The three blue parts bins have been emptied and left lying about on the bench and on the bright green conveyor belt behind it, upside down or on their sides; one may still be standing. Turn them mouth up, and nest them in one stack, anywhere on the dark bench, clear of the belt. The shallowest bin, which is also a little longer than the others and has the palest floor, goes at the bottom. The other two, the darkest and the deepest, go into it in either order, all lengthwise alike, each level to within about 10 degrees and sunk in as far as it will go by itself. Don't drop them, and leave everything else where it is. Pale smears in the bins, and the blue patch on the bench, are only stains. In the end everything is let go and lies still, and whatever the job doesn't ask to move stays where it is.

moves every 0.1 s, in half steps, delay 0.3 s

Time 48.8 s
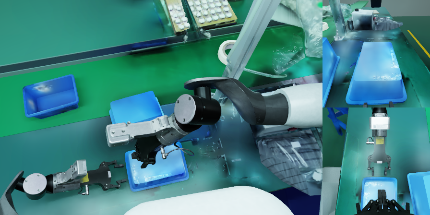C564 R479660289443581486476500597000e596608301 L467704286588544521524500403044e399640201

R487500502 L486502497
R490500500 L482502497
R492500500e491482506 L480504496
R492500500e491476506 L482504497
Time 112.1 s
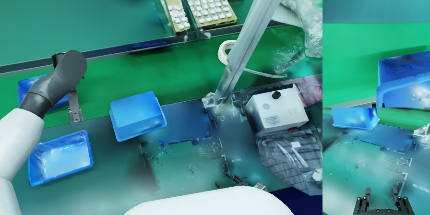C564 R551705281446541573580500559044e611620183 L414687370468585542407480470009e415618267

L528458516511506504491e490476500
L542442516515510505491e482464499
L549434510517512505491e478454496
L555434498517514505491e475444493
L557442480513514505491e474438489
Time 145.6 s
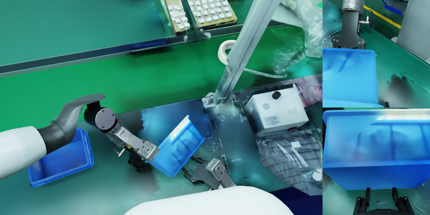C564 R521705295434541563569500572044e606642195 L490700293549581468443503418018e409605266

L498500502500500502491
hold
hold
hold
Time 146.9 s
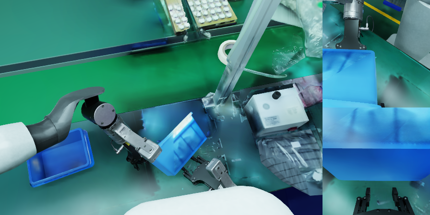C564 R521705295434541563569500572044e606642195 L489690293545584471441504419009e406599264

L502498500
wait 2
L504498501503502496491e497504495
L508494500507504493491e488516488
L512492500512506488491e478530475
L511486504519508485491e470542464
L506480511525506485491e465550450
L496476520532506484491e461554437
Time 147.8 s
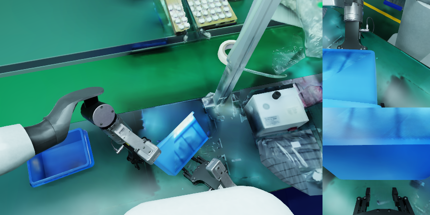C564 R521705295434541563569500572044e606642195 L491689294548584474439511422009e404602261

L478474530537504487491e459554427
L456472540542500494491e461548417
L432470544544496502491e462538411
L414470544545494509491e467528408
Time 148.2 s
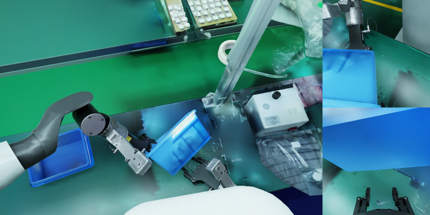C564 R521705295434541563569500572044e606642195 L489684299555583491437534431009e397611250

L400470542544494517491e472518411
L393470536539492522491e477508418
L397470529534494523491e482500427
L409472519528496524491e487494440
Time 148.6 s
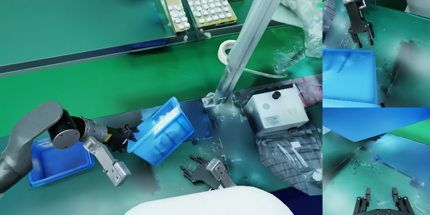C564 R521705295434541563569500572044e606642195 L474679308550585517436550442009e391616235

L431478511521496520491e490492455
L458486504512498512491e495494473
L484496501e498498487
hold
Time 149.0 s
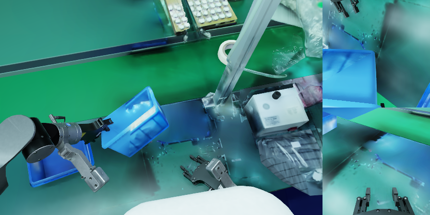C564 R521705295434541563569500572044e606642195 L453672314533585541429551452009e387617222

hold
hold
hold
hold
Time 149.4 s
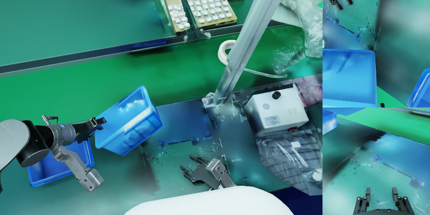C564 R521705295434541563569500572044e606642195 L451672314531585542428550452009e387616219

hold
L500500500e500502498
L503496505504502499491e500506498
L506492509508504500491e503510496
L508488514511506498491e505516495
L509484518515506499491e505522493
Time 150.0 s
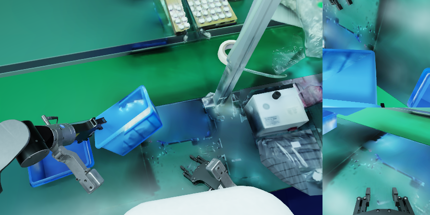C564 R521705295434541563569500572044e606642195 L451671315531585543427551454009e387617219

L506482520518506499491e509526487
L506478520520508500491e509530483
L501478518520508500491e510534480
L491476517520506500491e513534474
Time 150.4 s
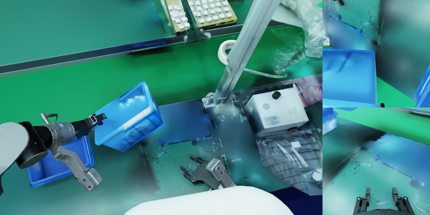C564 R521705295434541563569500572044e606642195 L452668319533579551425555463009e388621217

L481478515522504502491e514536468
L469480512522500504491e515534462
L460484505519500508491e516534458
L447488498518498510491e519530453
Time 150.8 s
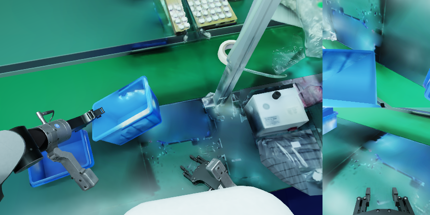C564 R521705295434541563569500572044e606642195 L449663323534571562422558476009e390627212

L436494492516496511491e520526447
L426502484511494514491e521522445
L417504476509492518491e521516443
L411508466506490522491e522510439
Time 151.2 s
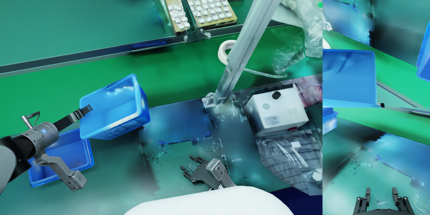C564 R521705295434541563569500572044e606642195 L438659324528564571418555483009e394633203

L406512459502490523491e522506439
L407514453500490522491e522500441
L406512449498488522491e521496443
L411514444494490521491e519492447
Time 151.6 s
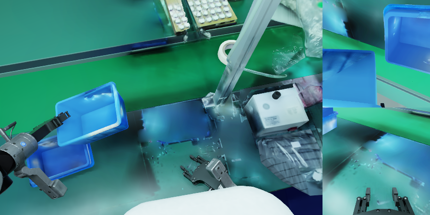C564 R521705295434541563569500572044e606642195 L420661318514564576411542481009e398635192

L417512443492490521491e517488452
L425508445492490521491e514486458
L438506451493492517491e513486464
L449504460493494513491e512488472
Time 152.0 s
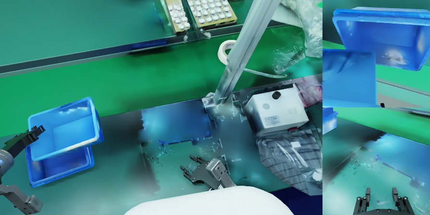C564 R521705295434541563569500572044e606642195 L401663307498567574407526474009e402634182

L463502468494496511491e508492479
L479502482497498506491e505494487
L493500493e503498494
L496500497
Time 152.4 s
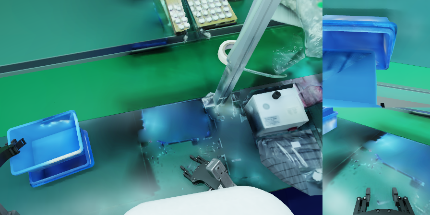C564 R521705295434541563569500572044e606642195 L390664299487570570406514469009e404632176

hold
hold
hold
L498504500
